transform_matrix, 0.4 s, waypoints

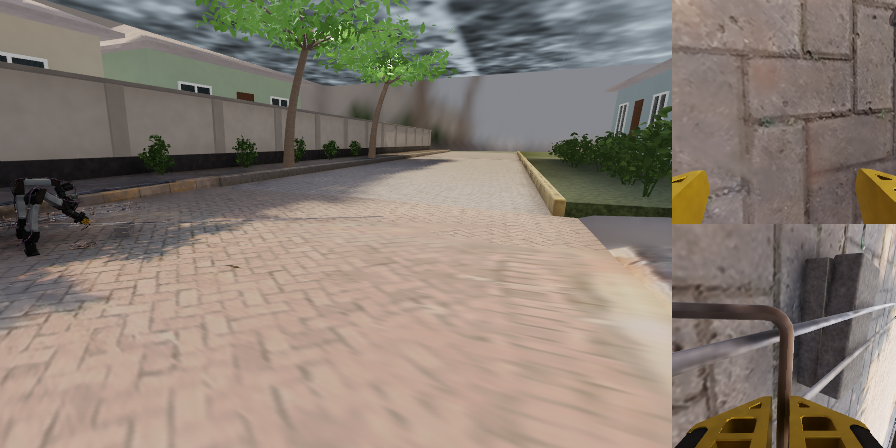R 403 -77 125, 77 -12 -62, 59 -21 78, 4. L 335 254 218, 23 -44 -87, -39 -86 34, 71. Camera -216 -3563 759, 69 69 -22, 71 -71 0
right matrix: 0.226 0.594 0.772 0.403 0.970 -0.211 -0.122 -0.077 0.091 0.777 -0.623 0.125; gripper: 0.004
left matrix: 0.893 -0.387 0.230 0.335 -0.257 -0.858 -0.444 0.254 0.369 0.337 -0.866 0.218; gripper: 0.071

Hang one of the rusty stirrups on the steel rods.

right matrix: 0.156 0.590 0.792 0.464 0.971 -0.240 -0.012 -0.083 0.183 0.771 -0.610 0.130; gripper: 0.000
left matrix: 0.893 -0.387 0.230 0.335 -0.257 -0.857 -0.446 0.253 0.370 0.339 -0.865 0.218
